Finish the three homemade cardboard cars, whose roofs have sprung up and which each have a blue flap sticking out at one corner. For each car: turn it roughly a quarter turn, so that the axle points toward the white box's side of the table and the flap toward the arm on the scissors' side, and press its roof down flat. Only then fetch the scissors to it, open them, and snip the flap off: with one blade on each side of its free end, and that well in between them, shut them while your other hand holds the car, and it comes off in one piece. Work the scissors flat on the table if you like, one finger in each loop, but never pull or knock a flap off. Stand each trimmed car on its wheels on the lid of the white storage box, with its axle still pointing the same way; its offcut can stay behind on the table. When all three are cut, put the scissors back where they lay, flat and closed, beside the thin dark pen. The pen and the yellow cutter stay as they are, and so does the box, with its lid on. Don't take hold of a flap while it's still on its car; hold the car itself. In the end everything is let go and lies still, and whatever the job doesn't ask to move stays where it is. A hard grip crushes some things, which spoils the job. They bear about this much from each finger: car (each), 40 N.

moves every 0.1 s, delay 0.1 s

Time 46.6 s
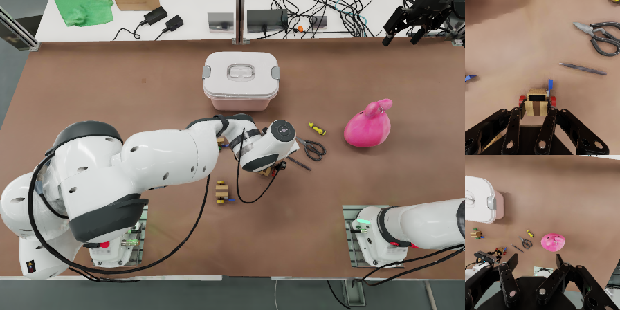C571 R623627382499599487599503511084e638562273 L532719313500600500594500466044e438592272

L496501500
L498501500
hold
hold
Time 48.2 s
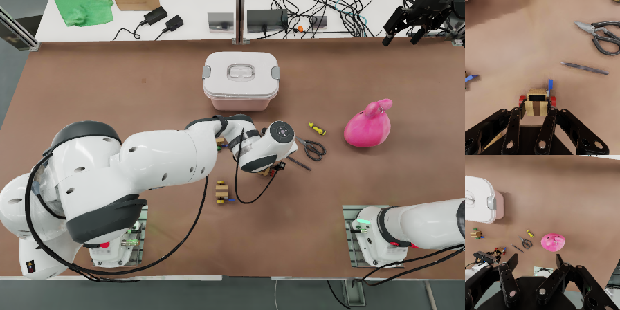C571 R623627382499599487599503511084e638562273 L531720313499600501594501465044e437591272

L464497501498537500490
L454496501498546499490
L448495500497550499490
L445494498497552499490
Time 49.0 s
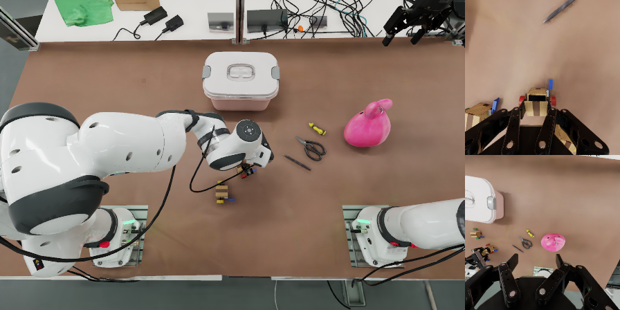C571 R623627382499599487599503511084e638562273 L505721315499600501531502405044e424580275

L477503497499526499490
L489501498499515499490
L497501498499509499490
L500501498498505500490
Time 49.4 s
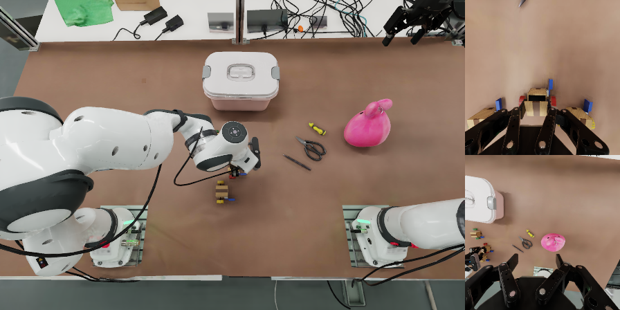C571 R623627382499599487599503511084e638562273 L497722314499600501506501400044e419577276

L500501499498504500490
L500501499498503500516
L500501499498503500516
L500501500499502500516
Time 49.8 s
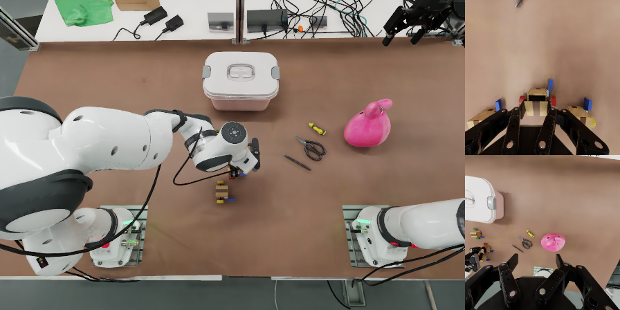C571 R623627382499599487599503511084e638562273 L497722314500600501503501400045e419577276

L501501500499501500513
hold
hold
hold
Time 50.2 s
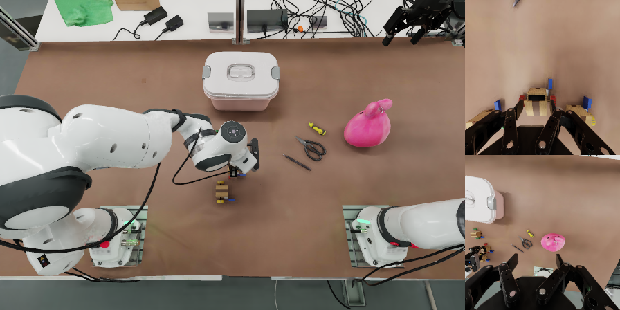C571 R623627382499599487599503511084e638562273 L497722313500600500502500400059e418577277

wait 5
L501495501
L501489501
L502477501
L501465500
L502465498
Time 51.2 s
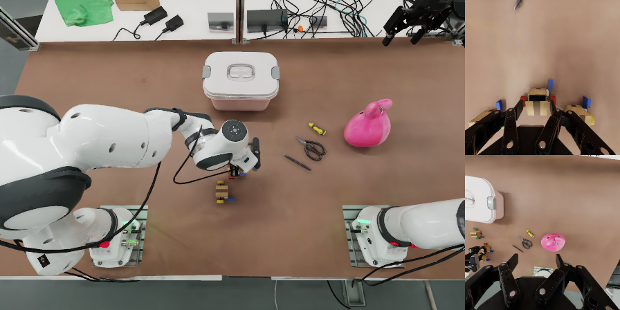C571 R623627382499599487599503511084e638562273 L498720314499600500502500400060e418577276

L502470497
L500481496500500499460
L499490496499499499460
L498498496499499500460
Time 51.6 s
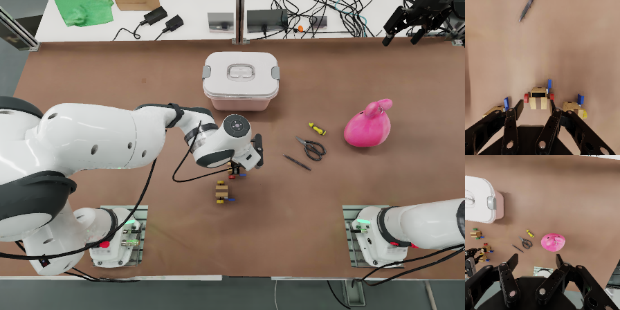C571 R623627382499599487599503511084e638562273 L499713314500600501501501400052e415574274

L498503496499499500473
L498510497499499500487
L498517497
L498521497
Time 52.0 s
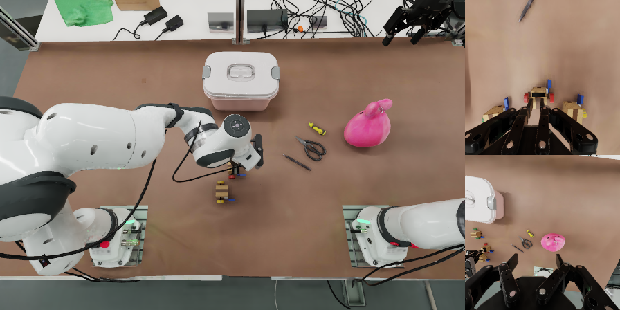C571 R623627382499599487599503511084e638562273 L499713314499600501501501400017e415575274

L500523498
L501521499
L502519500
L502515500
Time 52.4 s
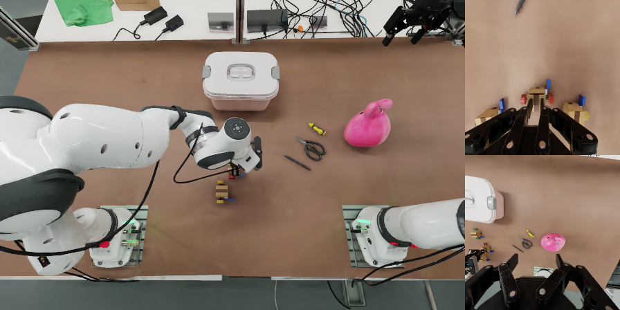C571 R623627382499599487599503511084e638562273 L498717313498600500501500400017e417576275

L502512501
L502509501
L502508501
L502508501
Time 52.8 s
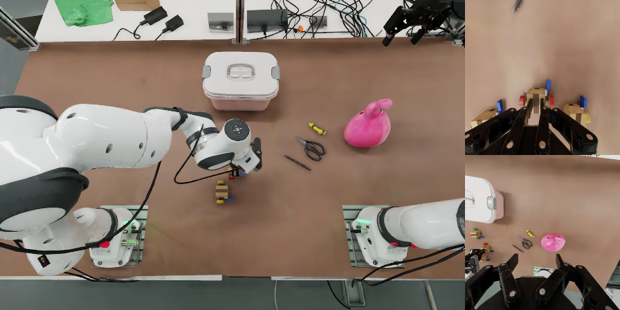C571 R623627382499599487599503511084e638562273 L498719313498600499501499400017e418577276

L502507501
L501502501
L500498501
L500497500
L499497500
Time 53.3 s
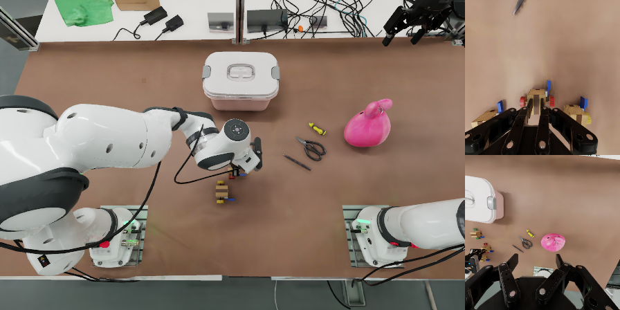C571 R623627382499599487599503511084e638562273 L499719313499600500501500400017e418577276

L499497500
L499497500
L499497500
L499497500
L499497500
L499497500
L499497499
L499497499
L499497499
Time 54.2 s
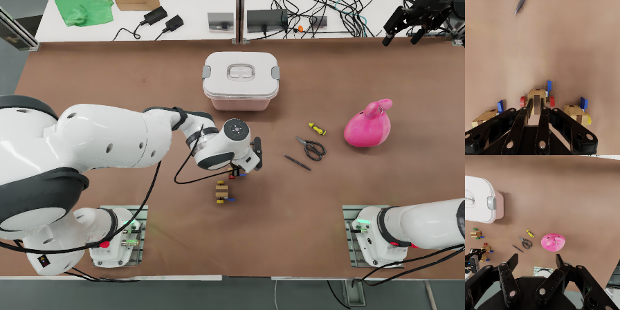C571 R623627382499599487599503511084e638562273 L499719313499600500502500400017e418577276

L499497499
L499497499
L499497499
L499497499
R496506494501497498500 L499495499500500496506
R492512488501494497500 L498493499500500493506
R482528471503487497488 L496491499500500485525
R475541455505480498488 L494491498499500478519
R471552440506474498479 L490494498499501473536
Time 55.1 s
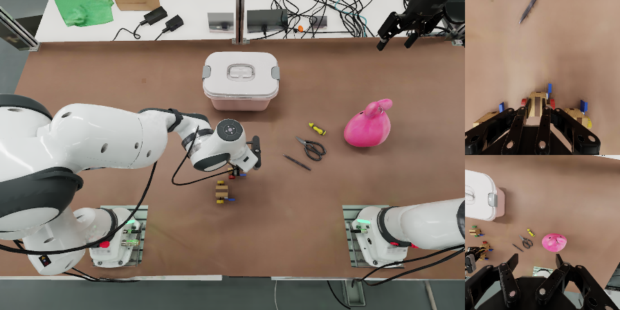C571 R618631380500599487599503517078e638562271 L501717314510600501503501400030e415575276

R470557429507471499490 L486499499500501472525
R471559425508470500481 L485503501501501478525
R472559425508470500490 L488505502502501484516
R473559426508470501481 L495505502501501491507
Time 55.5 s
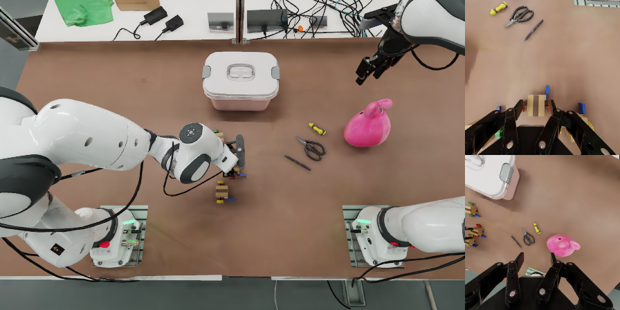C571 R606648363502600491590502543057e639561256 L498716313536593501503500400064e408573280

R472559428508470502490 L503507501499500495500
R474559436507473503484 L508507499498500497500
R475558442506475504493 L509507498
R483558458504482504493 L509506498
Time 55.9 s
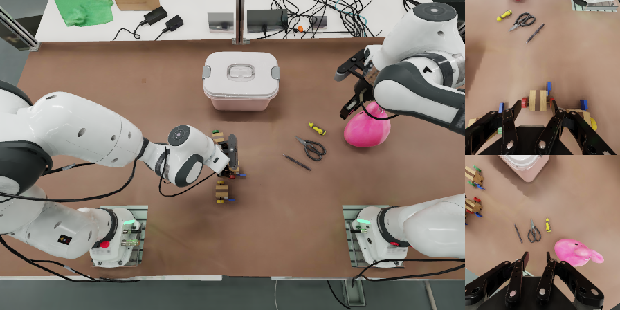C571 R596666343503600497574500567039e643561242 L496716314541591503503502400067e404573284

R491557473503489504500 L507506500
R497557485501494503500 L507506501
R499557493500496503500 L507504502
R498560496500497502500 L507503502
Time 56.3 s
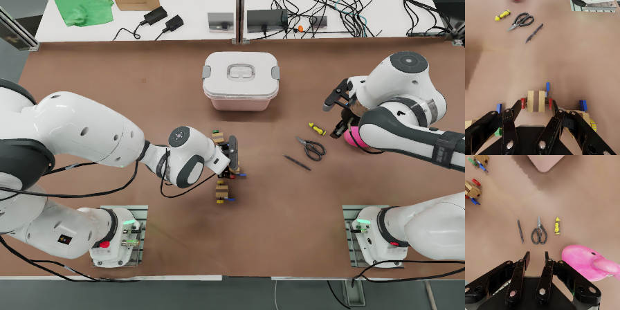C571 R594682335502600500566498575035e644562241 L497717313542591502502501400067e405574286

R497562498 L505501501
R497564498 L502500500
R498564498
R499563499 L498498500
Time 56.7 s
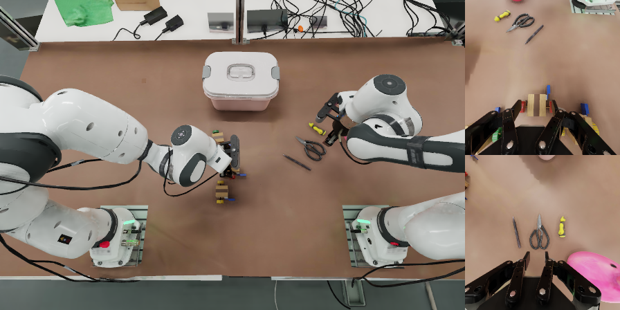C571 R593700335500600501565499576035e639561252 L498718313543590501502500400067e405576288

R501563500 L498498500
R502558500 L498498500
R503554500 L498498500
R502539500 L498498500
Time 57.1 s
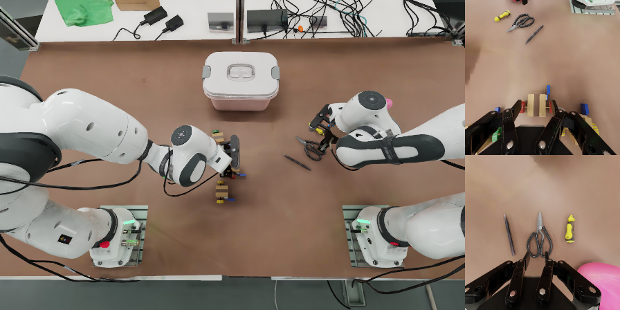C571 R593717335500600500565500576035e631562268 L499718313543590501502500400067e405576288

R500525500 L498498500
R499512502 L498498500
R499503503 L498498500
R500500503 L498498500
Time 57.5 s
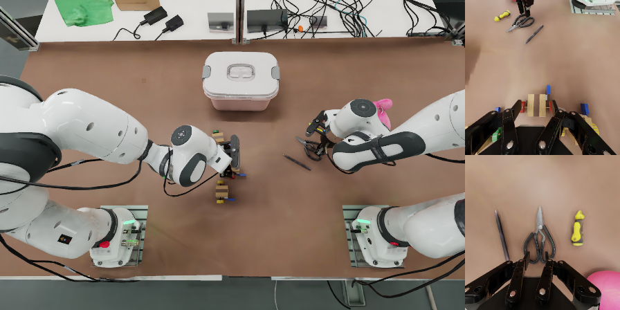C571 R593725334500600499565501576035e628565278 L499718313543590501502500400067e405576288

R500500502 L498498500
L498498500
L498498500
L498498500
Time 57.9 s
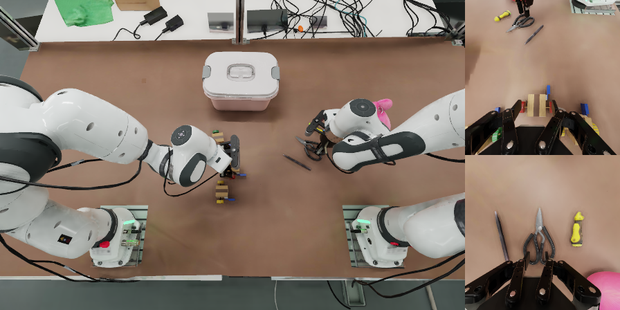C571 R593725334500600500565500576035e628565278 L499718313543590501502500400067e405576288

L498499499
L498499499
L497500498
R501501498 L497501498
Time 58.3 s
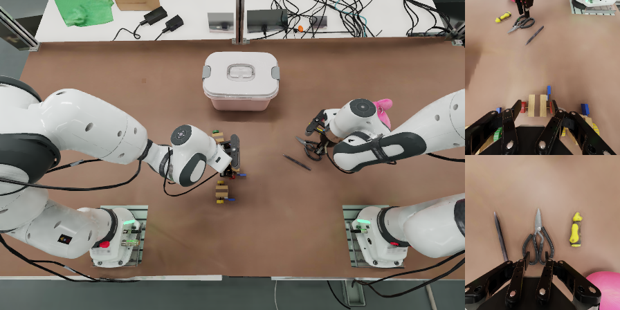C571 R593725335500600500565499576035e628565278 L499718314543590501502500400067e405575288

R501501498 L498501498
R501501498
hold
hold
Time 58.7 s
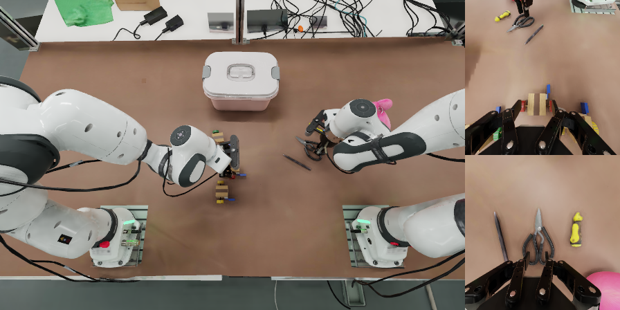C571 R593725335500600500565500576035e628565279 L498718313542591501502500400067e405575287

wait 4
R500500501 L502502500
R500500502 L504505500
R500503503 L505509500
R500506503 L506512501
R500509503 L505513502
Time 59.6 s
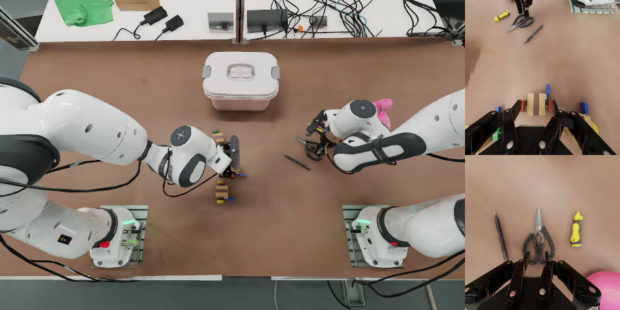C571 R593725335500600500565499576035e628565279 L498718313542591501502500400067e405575287

R500511502 L506512502
R500510502 L506512503
R501508503 L506512503
R501506504 L506512503
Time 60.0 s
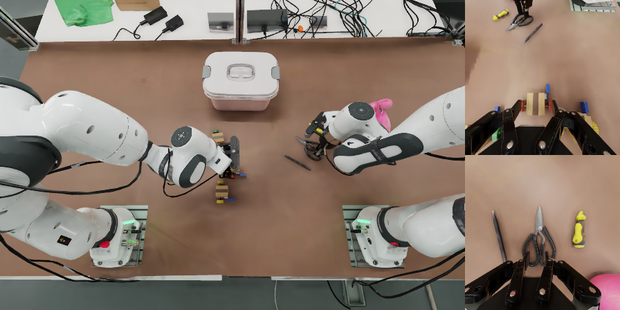C571 R593728334500600500564500576035e627566281 L498718313542591501501501400067e406575287

R501504505 L507512503
R500504505 L507513502
R500504506 L507513502
R500504505 L507512502
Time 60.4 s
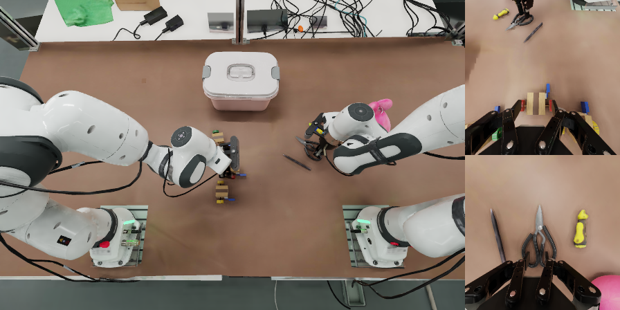C571 R593729334500600500564500576035e626566283 L498719313541591501502501400067e406576287

R500504505 L508511503
R499504505 L508509503499499499460
R499503506 L508508503499500499460
R499502506 L507506502500500499460
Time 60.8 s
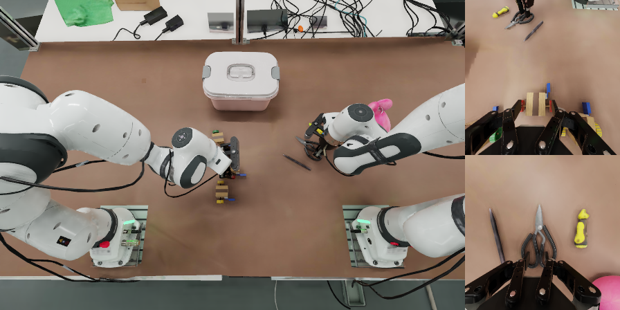C571 R593730334500600500565500576035e626567283 L498721313542591501502500400060e407577288

R499502506 L505503501500500499460
R499501506 L501501500500500500460
R499501505 L499500499499500500460
R498501503 L499500499499500500460
